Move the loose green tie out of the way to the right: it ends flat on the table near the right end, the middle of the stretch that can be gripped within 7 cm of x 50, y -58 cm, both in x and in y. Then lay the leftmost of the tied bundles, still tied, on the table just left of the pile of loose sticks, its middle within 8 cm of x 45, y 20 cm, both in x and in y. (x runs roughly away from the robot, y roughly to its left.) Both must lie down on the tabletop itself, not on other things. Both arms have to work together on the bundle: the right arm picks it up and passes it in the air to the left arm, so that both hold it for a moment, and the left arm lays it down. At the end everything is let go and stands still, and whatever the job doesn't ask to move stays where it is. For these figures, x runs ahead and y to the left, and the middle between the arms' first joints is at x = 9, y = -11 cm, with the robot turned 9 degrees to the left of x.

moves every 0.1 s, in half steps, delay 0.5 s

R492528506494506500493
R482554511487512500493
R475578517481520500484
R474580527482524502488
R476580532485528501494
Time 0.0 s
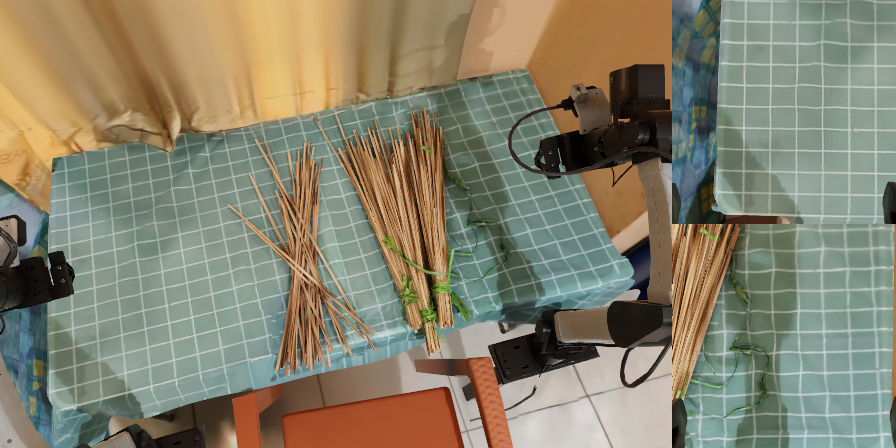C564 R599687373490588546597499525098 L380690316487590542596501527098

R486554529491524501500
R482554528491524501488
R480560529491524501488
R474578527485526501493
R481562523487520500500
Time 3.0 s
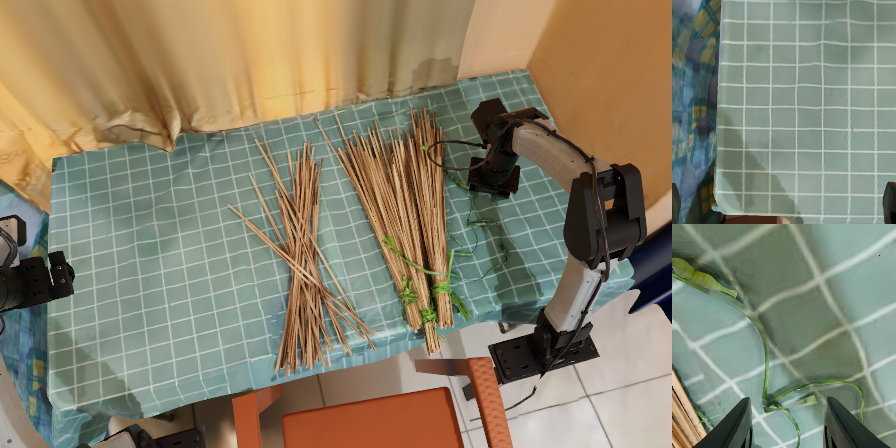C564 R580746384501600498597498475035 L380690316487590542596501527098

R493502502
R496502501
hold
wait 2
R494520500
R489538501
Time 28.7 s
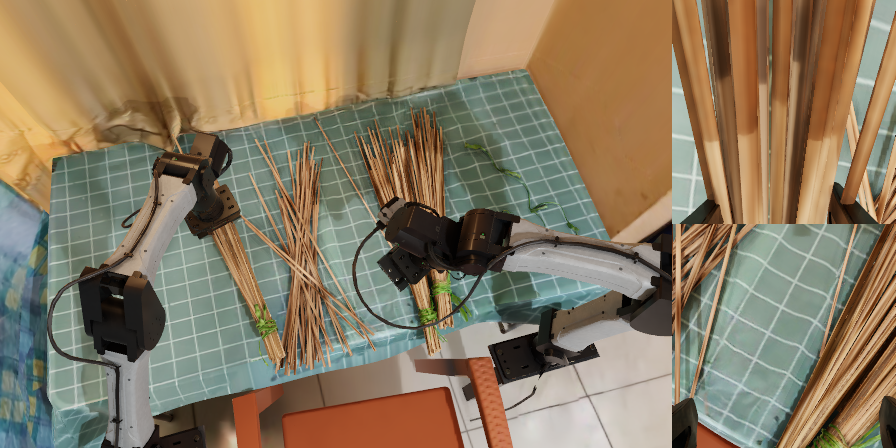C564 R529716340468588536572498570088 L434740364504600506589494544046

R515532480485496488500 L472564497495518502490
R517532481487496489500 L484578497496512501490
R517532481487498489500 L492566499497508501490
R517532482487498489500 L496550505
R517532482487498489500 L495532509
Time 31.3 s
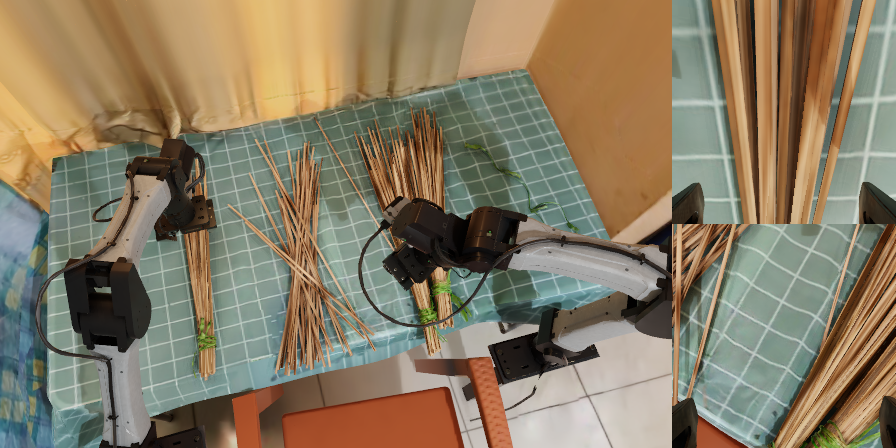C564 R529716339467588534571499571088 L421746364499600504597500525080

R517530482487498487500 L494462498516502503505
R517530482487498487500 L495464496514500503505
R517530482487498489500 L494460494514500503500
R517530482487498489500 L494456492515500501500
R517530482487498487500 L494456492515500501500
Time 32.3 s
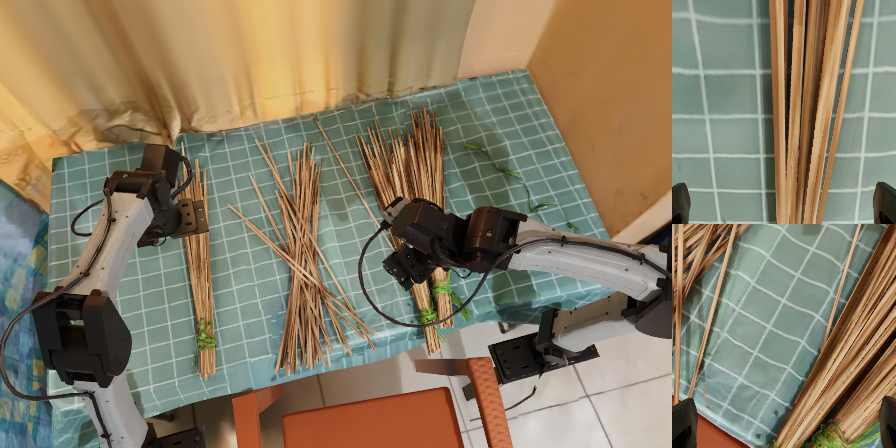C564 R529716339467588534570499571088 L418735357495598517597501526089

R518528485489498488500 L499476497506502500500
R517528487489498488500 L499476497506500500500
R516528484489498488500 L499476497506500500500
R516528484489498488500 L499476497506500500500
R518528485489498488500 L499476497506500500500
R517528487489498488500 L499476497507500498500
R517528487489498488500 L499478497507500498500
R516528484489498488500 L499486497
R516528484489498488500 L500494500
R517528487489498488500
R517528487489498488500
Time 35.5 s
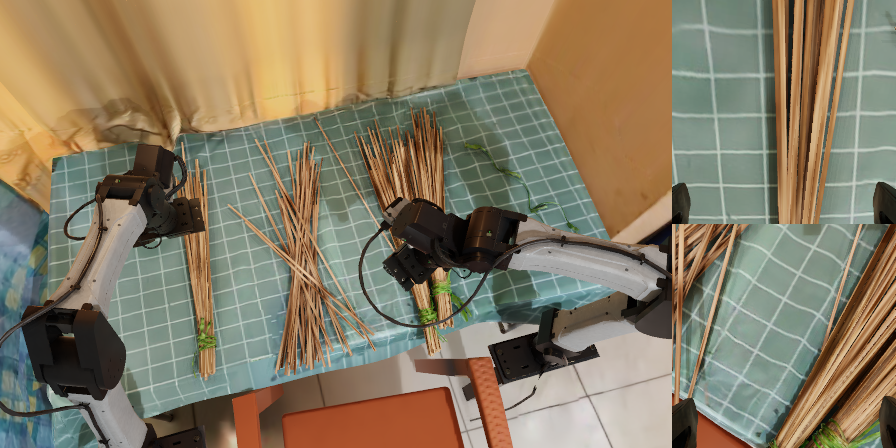C564 R529717339467588533570499571088 L417731357495597522597500525089

done
